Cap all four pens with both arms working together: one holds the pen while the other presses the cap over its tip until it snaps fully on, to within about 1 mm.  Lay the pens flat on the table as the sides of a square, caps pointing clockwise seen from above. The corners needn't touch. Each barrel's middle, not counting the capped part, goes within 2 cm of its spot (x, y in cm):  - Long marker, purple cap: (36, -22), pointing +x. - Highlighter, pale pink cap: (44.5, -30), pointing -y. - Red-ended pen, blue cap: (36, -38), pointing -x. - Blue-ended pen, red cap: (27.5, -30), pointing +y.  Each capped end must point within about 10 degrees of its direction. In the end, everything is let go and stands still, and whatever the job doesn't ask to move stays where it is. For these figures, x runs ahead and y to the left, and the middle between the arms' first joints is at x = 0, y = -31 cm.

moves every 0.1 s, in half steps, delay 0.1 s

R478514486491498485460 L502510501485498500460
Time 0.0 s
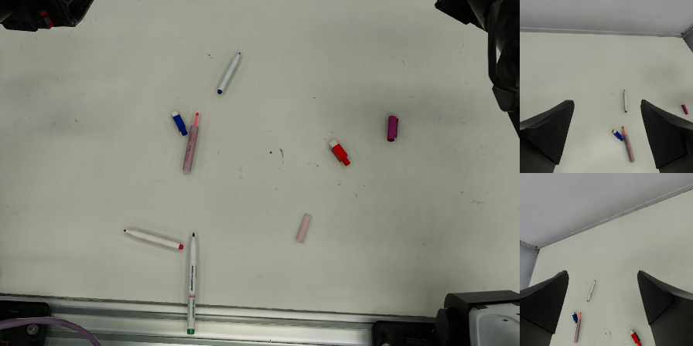C564 R546605370486521597585552501087 L443614371540520589589469467088

R455530469484494473460 L505522502470496500460
R421550445471486452460 L508536506446492498460
R405558429465482436487 L511536509432486496480
R406556421463480426492 L513540506423480496485
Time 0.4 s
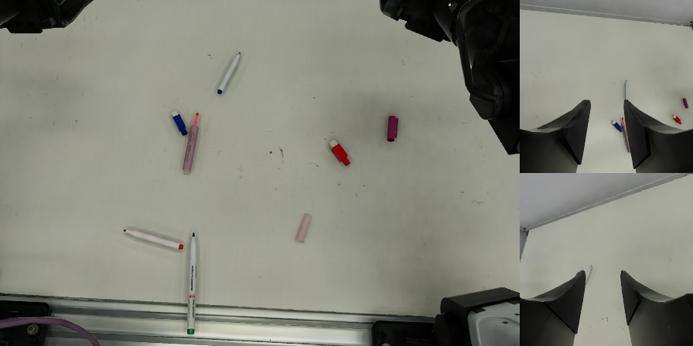C564 R538611367483530594589545502044 L443619371539532587590466472045

R413560420461478419500 L512552497416476498495
R423576422458478418500 L510564487411472502500
R428586420456474417500 L505566483409468503500
R427582417454468421500 L503564479411464508500
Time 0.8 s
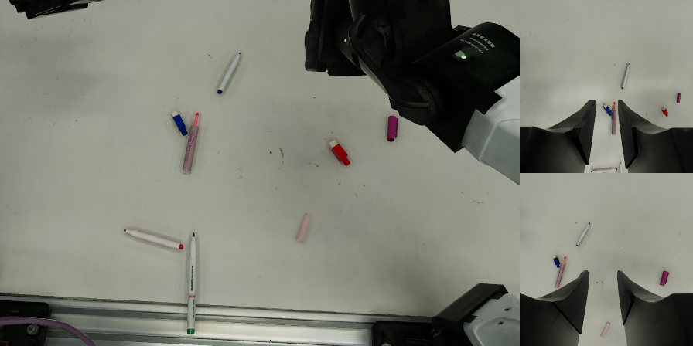C564 R517619354479552583598515515036 L446625375532561572591459494031

R426576417456464426500 L502560477412462511500
R421570417456458432500 L500554471420462513500
R420570414456452437500 L499546469428464514500
R421570412454448442500 L494534464443470514500
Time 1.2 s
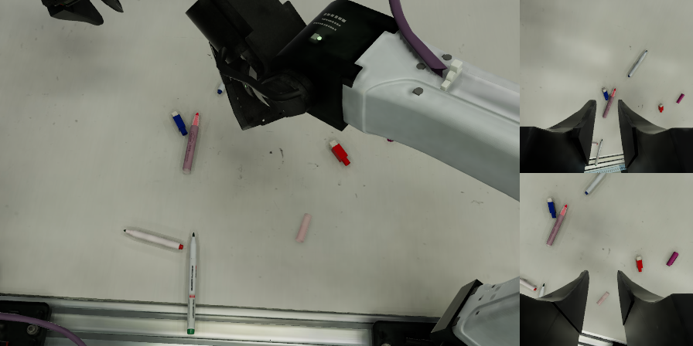C564 R497635340487578561591485540036 L448635377519588543590467527031

R415568410451442448500 L492518468455476513500
R411568406449436453500 L492504473472484509500
R407568404446432459500 L493494477483490508500
R407570399444430464500 L493492482491494505500
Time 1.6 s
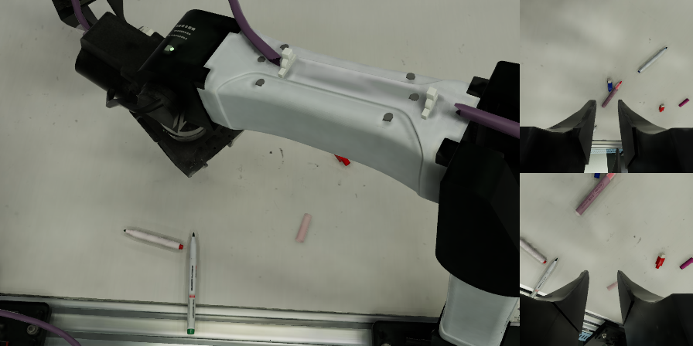C564 R480647329493592539570477567036 L448640375512596525588478542031

R408570398442428468500 L495490487494496504500
R421562406445434476500 L497488492
R434556412450438480500 L498488495
R468544433461456485500 L499488497
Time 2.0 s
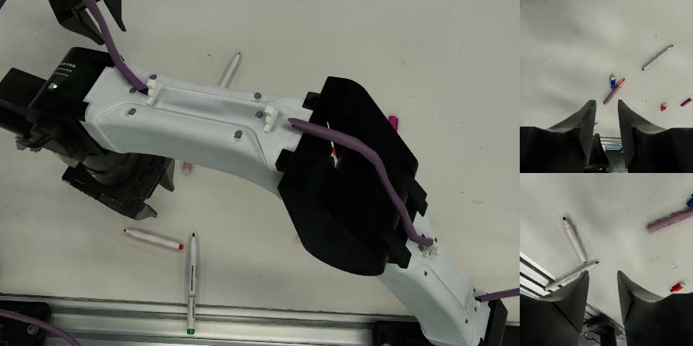C564 R462660317497599514541489590036 L448640373511597522588480544031

R490534454473470488500 L499488497
R509516471482482492500 L499490497
R511502481487490494500 L499490497
R508496486491494496500 L499490497
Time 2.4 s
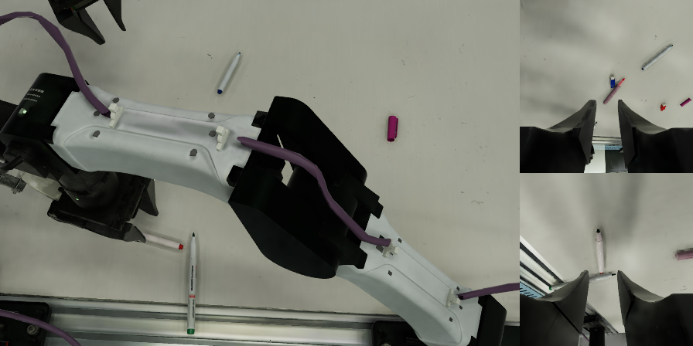C564 R458666311500600503528498596036 L448640373511597522588480544031

R510496487494496495500 L499490497
R510496487494496495500 L499490497
R509494489494496495500 L499490497
R511494490494498495500 L499492497
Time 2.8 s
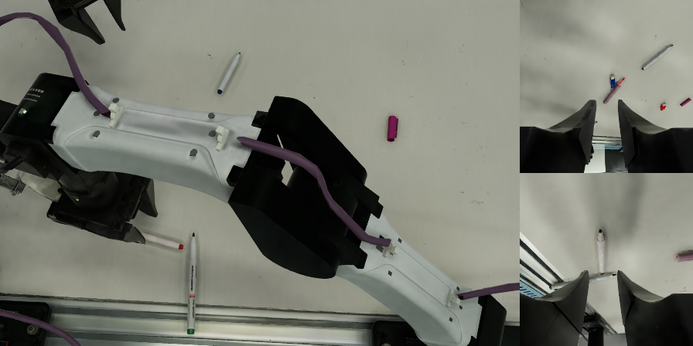C564 R458666311499600502527499596036 L448639373510597522588480544031

R511496490494498495500 L499498497
R509496489495498496500 L499502497
R509496489495498496500
R509496489495498496500
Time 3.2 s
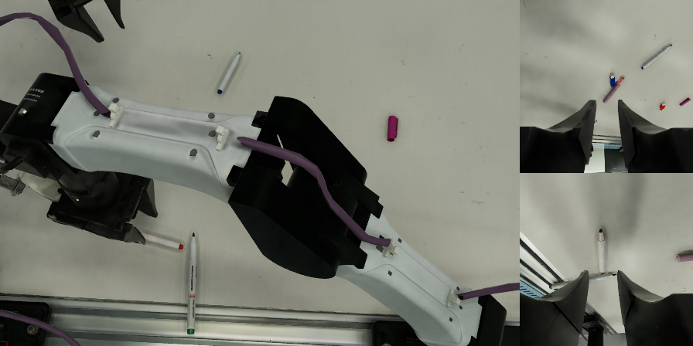C564 R458666311499600501527499596036 L448639373510597522587481545031

R510496491495498496500
R511496490495498496500
R510496491495498496500
R510496491495498496500
R510496491495498496500
R510496491495498496500
R510496491495498496500
R508496492495498496500
R505496494
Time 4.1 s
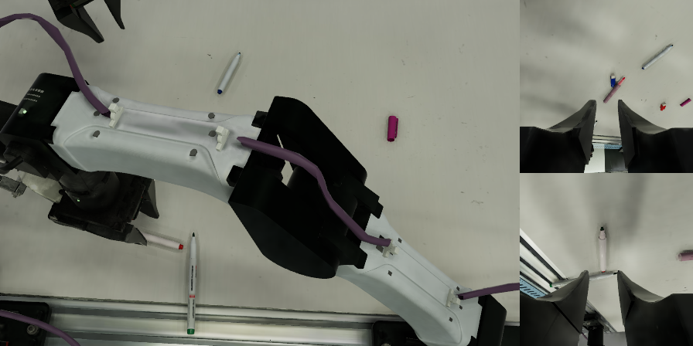C564 R459666310500600500526500597036 L447639373509597522588481545031

R502496496
hold
R496498500
R495498502
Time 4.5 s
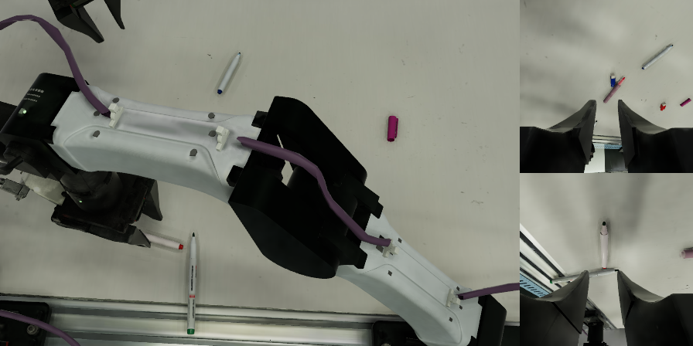C564 R460666310502600499526501597036 L447639373509597522588481545031

R495498502
hold
hold
hold
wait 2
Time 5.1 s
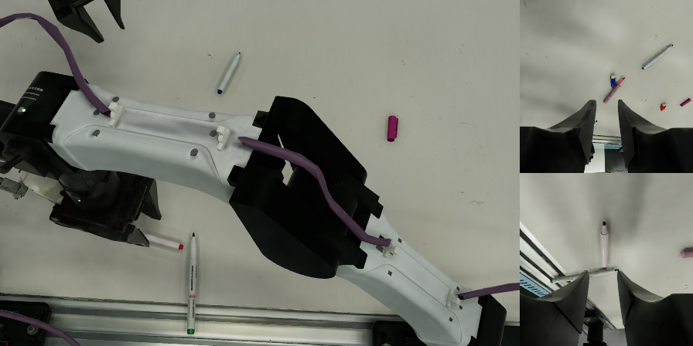C564 R459665310501600499526501597036 L447639373509597522588481545031

hold
hold
hold
hold
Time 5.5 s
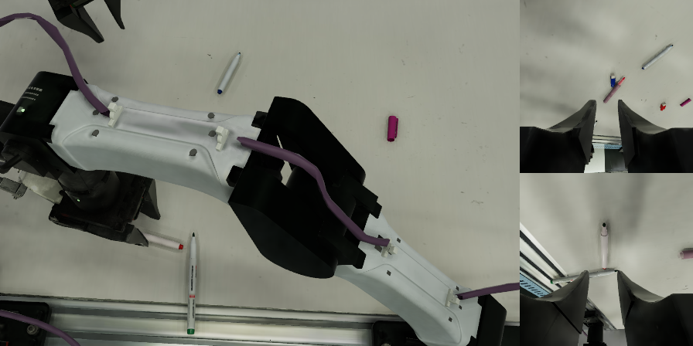C564 R459666310501600499526501597036 L447639373509597522588481545031

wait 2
R499512502
R499524502500502500500
R498538504
R499548502
R500548500
R500544500
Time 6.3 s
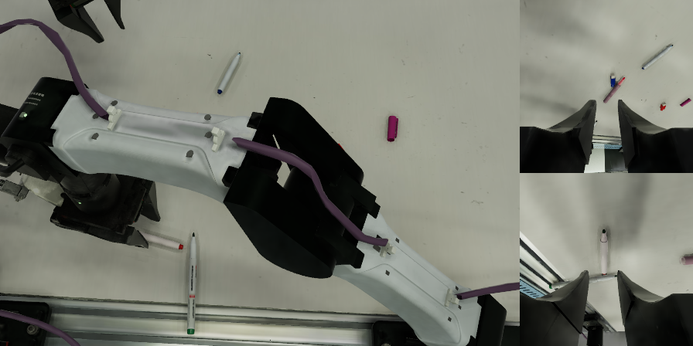C564 R459669310501600499526501597036 L447639373509597522588482545031

R500536500
R500532500
R501528498
R500526500
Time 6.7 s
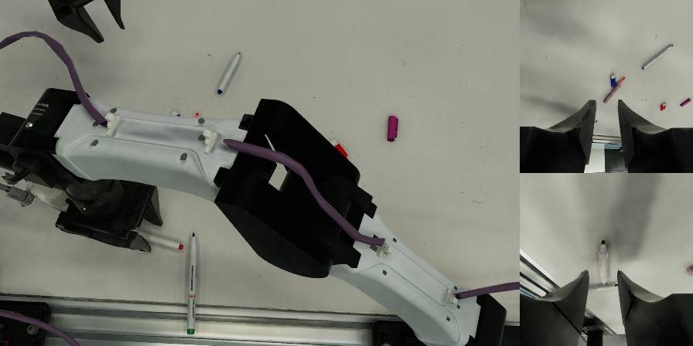C564 R459672310502600499526501597036 L447639373509597522588482545031

R503530499
R505534498
R505530498
R505524498
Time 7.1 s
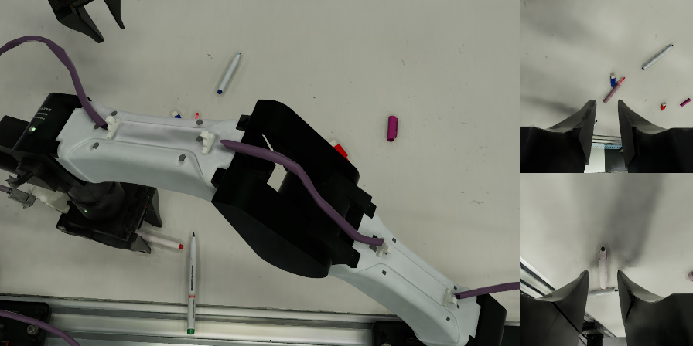C564 R458675310501600499526501597036 L447639373509597522588482545031

R503518499
R505514498
R505514498
R505514498
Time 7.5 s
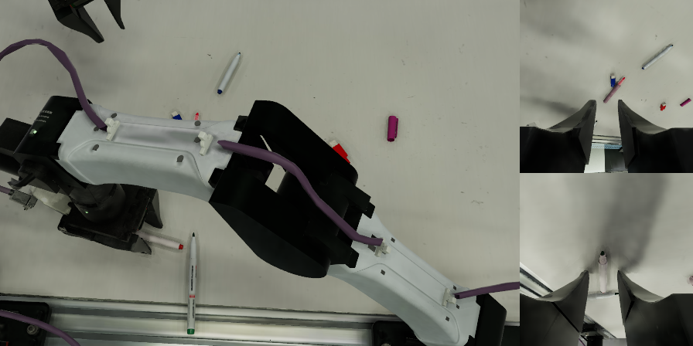C564 R458676310501600499526501597036 L447639373509597522588482545031

R505514498
R505514498
R505514498
R505514498
R505514498
R505512498
R505508498
R503506499
R503508497
R503508497501502498464
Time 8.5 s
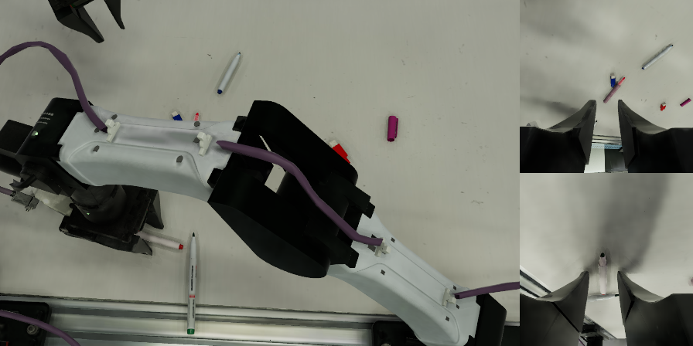C564 R458676310501600499526501597036 L447639373509597522588482545031

R503508499501502498464
R503506497498502499476
R502506495498502499493
R502506495498502499493
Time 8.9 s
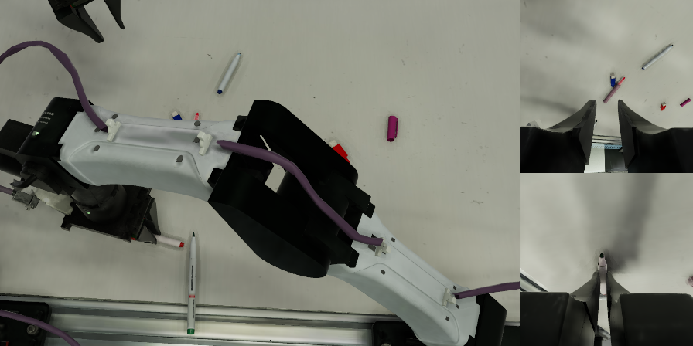C564 R459676311501600500525499597008 L447639373509597522588482545031

R502506495498502499493
R502506495
R502506495
R502506495
R502506495
R502506495
R502506495
R502506495
R502506495
R502486495
R502466495
R502446495 L512518488495500502500
R502424496 L525536478491500505500
R502404501501504503493 L543566462481500509500
R510394502503506503493 L555594450475500513500
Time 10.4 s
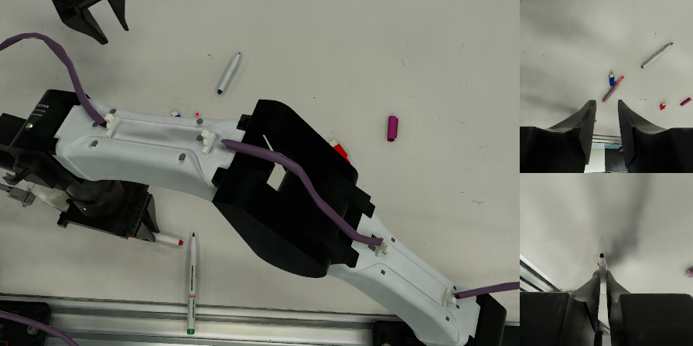C564 R458672311502600500525500597008 L450640372509597521588482544031

R555400524516520514493 L557614445469498515500
R596404545532534525493 L556618444469496515500
R629402570545548542493 L545604452475494513500
R615398601559556559493 L537592462480494511500
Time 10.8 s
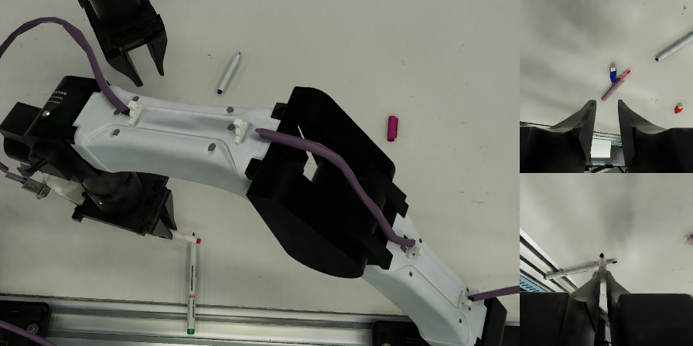C564 R470665310503600501532498595008 L460655363503600506590495544031

R591412619565556570493 L518574475488494508500
R585430619564556572493 L506560487493494506500
R588442616560552571493 L495540491497494503500
R590438617557552574493 L494526495
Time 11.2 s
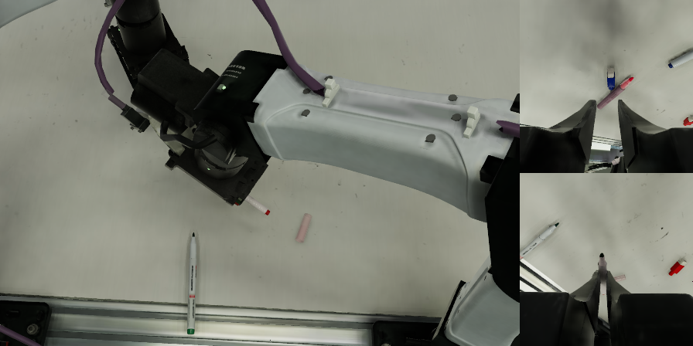C564 R492655321481595526557489581008 L465665360500600499589501545031

R578432611553544572493 L492518494
R566428604551538568493 L492514494
R538434582542524558493 L490512493
R520444564534514546493 L489512491
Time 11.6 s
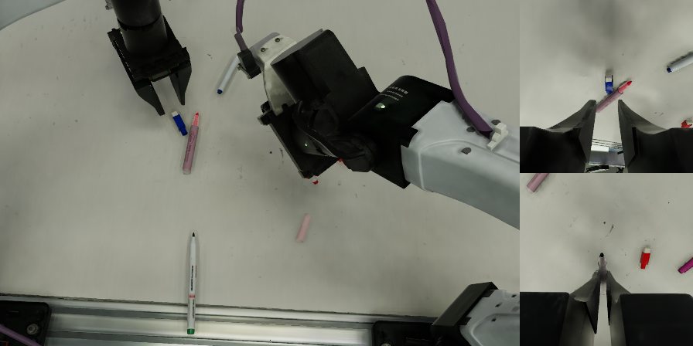C564 R511651334467579551579493561008 L465666360500600500589500546031

R498452543526504531493 L489512491
R487460529521498522493 L489512491
R484464521518496514493 L489512491
R487468518515498511493 L489512491
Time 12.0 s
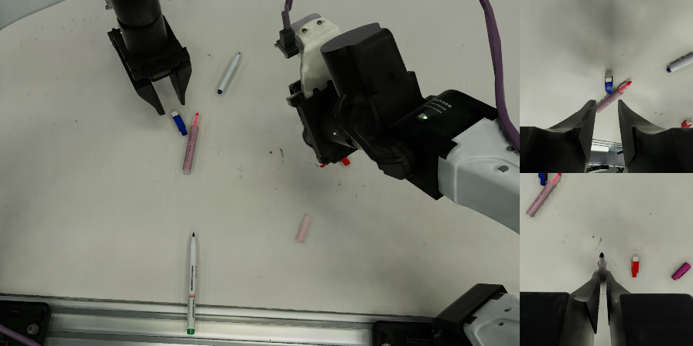C564 R513649339461572558583499556008 L465666360500600500589500546030

R492468518514500508493 L489512491
R492468518514500508493 L491510491
R495468517514500508493 L494506495
R494468519514500508493
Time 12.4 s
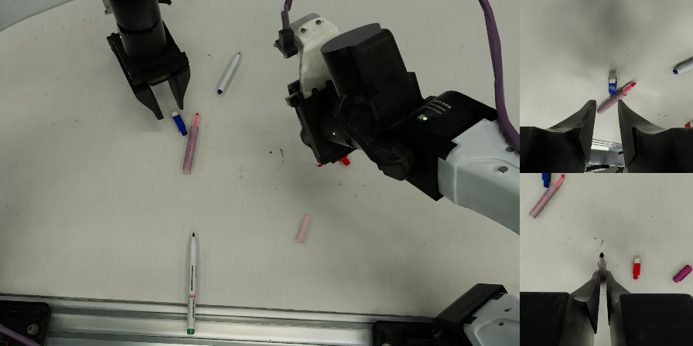C564 R513649339459571558582500557008 L464667359499600499589501546030

R494468519514500508493
R494468519514500508493
R494468519514500508493
R494468519514500508493
R494468519515500507493
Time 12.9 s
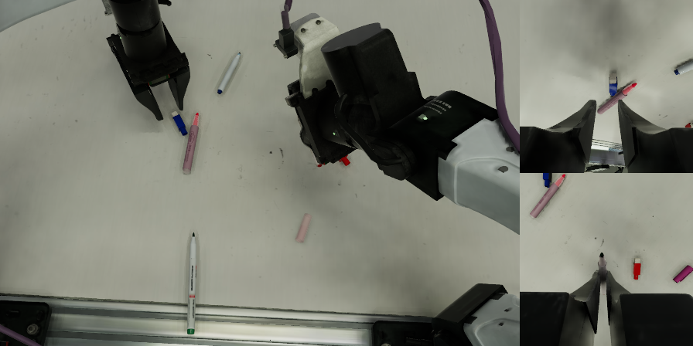C564 R513649339459571557582500558008 L464668359499600499589501546030

R494468519515500507493
R494468519515502507493
R494468519514502508493
R494468519514502508493
R494468519514502508493
R494468519514502508493
R494468519514502508493
R495470517515502507493
R496476514511502505493
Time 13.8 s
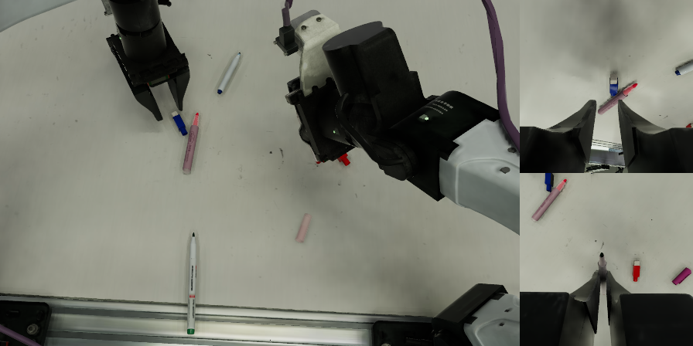C564 R512647339458569559582500558008 L464668359499600499589502546030

R500486509505502502493
R502496505
R503498503
R501498503
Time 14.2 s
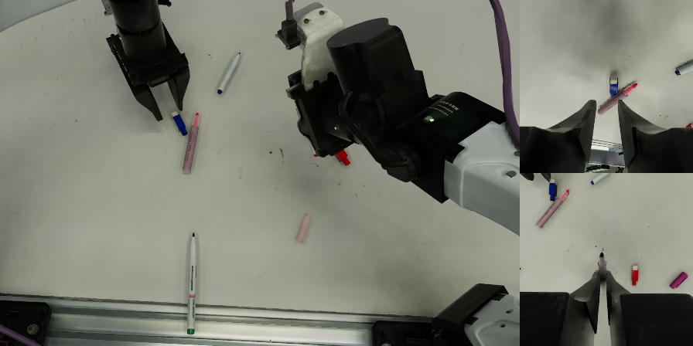C564 R512645340457566561582500558008 L464668359499600499589502546030

R501498503
R501498503 L504510502500498500494
R501498503 L506522505500494500494
R501498503 L506534505500494500500
R501498503 L506542505
L505542504
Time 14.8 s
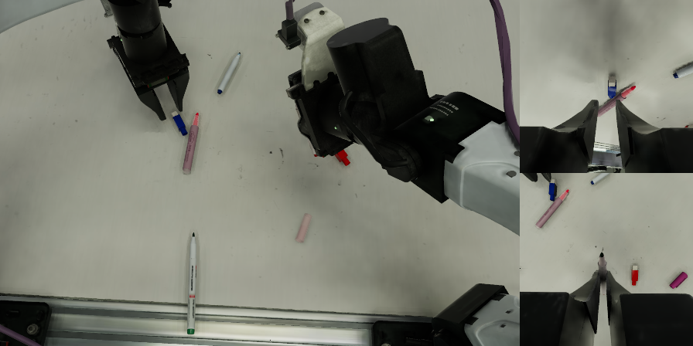C564 R512645340457566561582500558008 L464669359499600499588501548025

L503540503
L503534503
L501532503
L501532503
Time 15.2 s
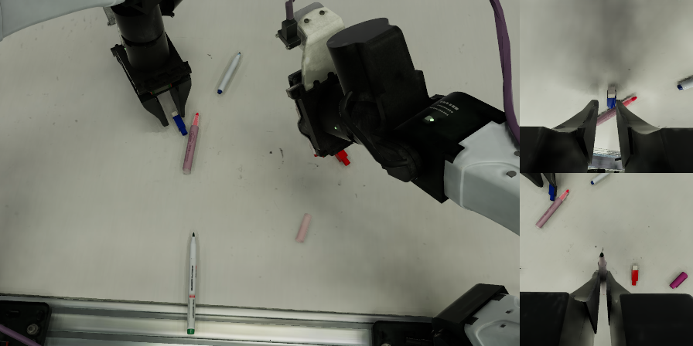C564 R512645340457566561582500558008 L465673359499600499587501549025

L502532501
L502534501
L502528501
L500522500
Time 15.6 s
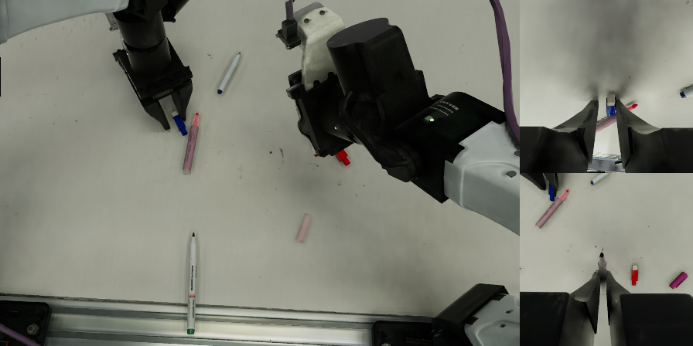C564 R512645340457566561582500558008 L465676360499600499587501549025

L500516500
L500514500
L500514500
L500514500
L500514500
L500514500
L501514498
L501514498497500501475
L500514500497498501475
